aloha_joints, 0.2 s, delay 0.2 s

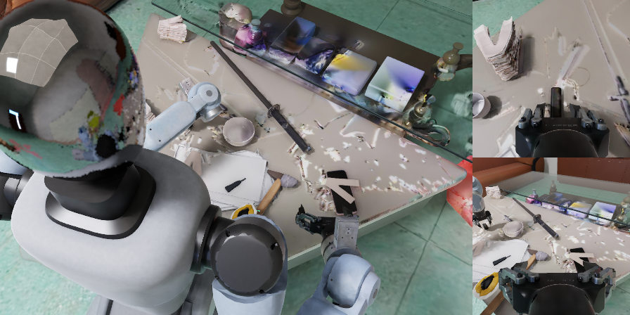R joints -113 77 71 136 19 -33 -38, 293 -325 234, 77 22 -59, 26 -96 -2, 103. L joints 26 -89 0 -58 -76 9 -80, 600 180 16, 30 38 -87, 79 -61 0, 47. Camera -194 -249 1163, 51 16 -84, 29 -96 0
[0.451, -1.553, -0.005, -1.018, -1.324, 0.163, -1.401, 0.46, -1.976, 1.351, 1.243, 2.371, 0.325, -0.570, -0.668, 1.00]

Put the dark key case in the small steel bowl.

[0.444, -1.531, 0.030, -1.012, -1.344, 0.148, -1.392, 0.00, -1.976, 1.351, 1.243, 2.371, 0.325, -0.570, -0.668, 1.00]
